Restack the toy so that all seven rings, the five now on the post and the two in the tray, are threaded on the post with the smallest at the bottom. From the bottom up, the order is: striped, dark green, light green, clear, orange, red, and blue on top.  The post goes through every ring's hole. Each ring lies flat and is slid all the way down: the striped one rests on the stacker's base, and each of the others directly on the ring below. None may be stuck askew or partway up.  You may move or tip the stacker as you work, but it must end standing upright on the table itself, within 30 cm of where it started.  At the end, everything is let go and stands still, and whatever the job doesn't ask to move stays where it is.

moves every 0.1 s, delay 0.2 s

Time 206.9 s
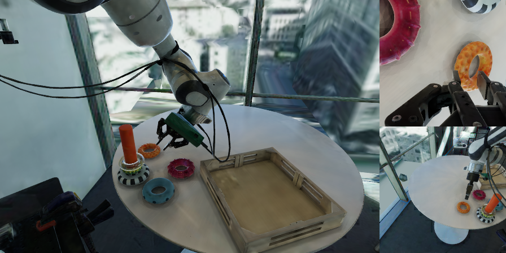C528 R472613419439578512423438516029e451485341

R502501501
hold
hold
hold
hold
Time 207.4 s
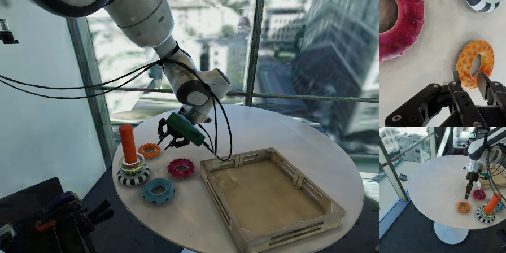C528 R473613419439579511423438515029e451485341

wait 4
R496504502
R493508504
R493509504
R492511504
R492511503
R493509502
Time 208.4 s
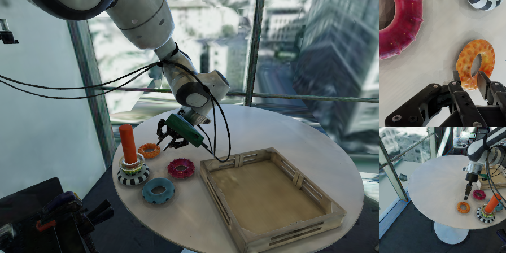C528 R472615420439578511423438514029e452486342

R494508502
R494507502
R494507501
R493507501
R493508501
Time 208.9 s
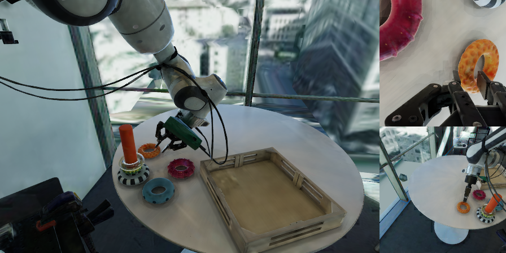C528 R470617421439578511423438514029e452488342

R492508501
R493506500
R494504499
R495503499
R496502499
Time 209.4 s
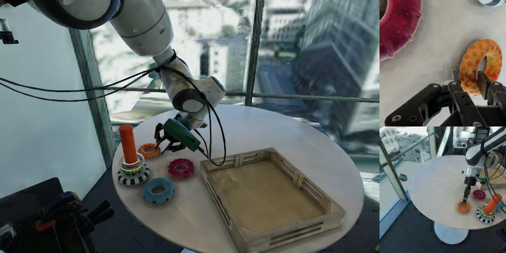C528 R469619422439578511423438514029e452489343

R496502499
R496502499
R496501498
R497501498
R497500498
R498500498
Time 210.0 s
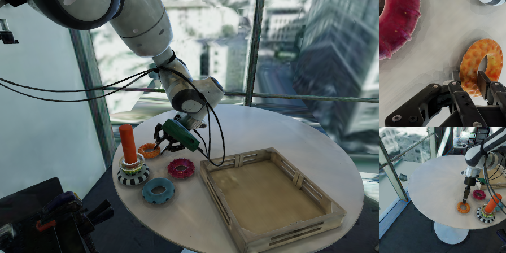C528 R468620422439578511423438515029e452489343

R498500498
R498500497
R499500497
R499500498
R500500498
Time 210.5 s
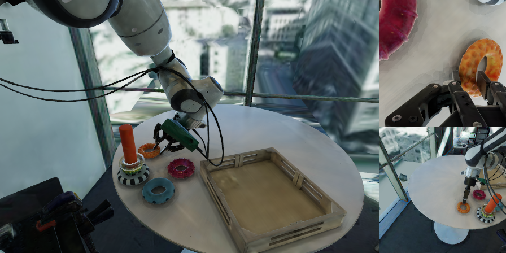C528 R468620422439579511423438515029e452488343

hold
hold
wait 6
R501500499500499500475
R501500499500499500475
R501500500500499500479
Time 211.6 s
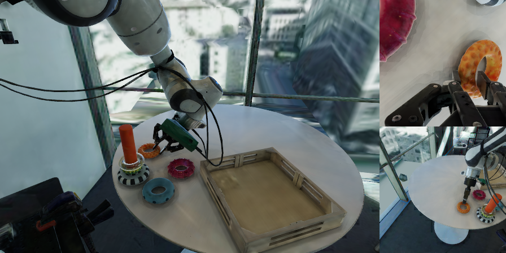C528 R467620422439579511423438516027e452488344

R501498503501499500485
R501498503501499500486
R501498503501499500486
R501498503
R501498503
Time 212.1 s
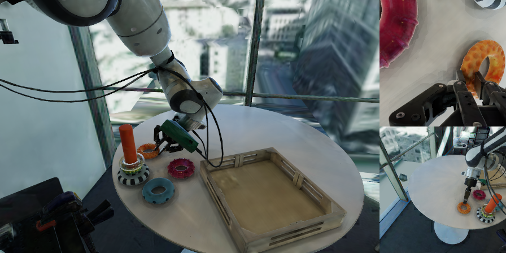C528 R467620421439579511423438516018e452488344

R501498503
R501498503
R501487502
R500476502
R499461499
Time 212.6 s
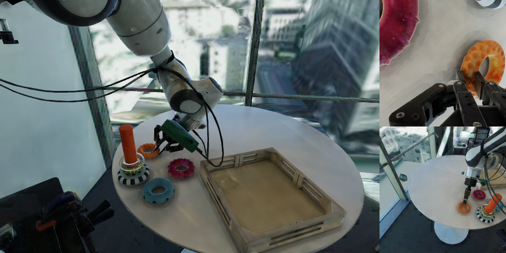C528 R468620421440579511423439515018e451488343

R498449498
R496436494
R494427490
R492422486498503501490
R491421484498503501490
